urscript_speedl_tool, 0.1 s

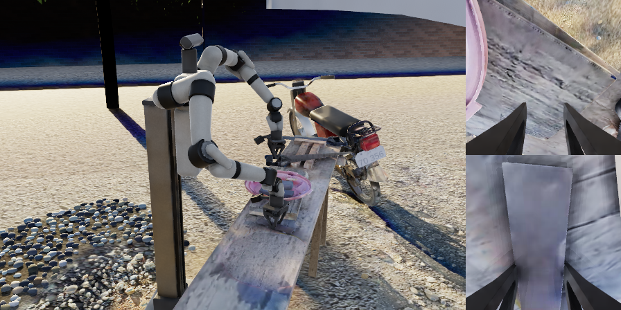R 169 833 1475, 0 100 0, 60 0 80, 42. L 211 715 1943, 1 100 -1, -26 1 97, 33. Base. Camera 845, 0 34 94, 100 0 0

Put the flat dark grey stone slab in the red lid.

speedl(in_tool([-0.001, 0.002, -0.016, 0.00, 0.00, 0.00]), a=5) # right
rq_move(184) # right
speedl(in_tool([-0.001, 0.003, 0.001, 0.00, 0.00, 0.00]), a=5) # left
rq_move(158) # left
set_base([0.000, 0.000, 0.00])
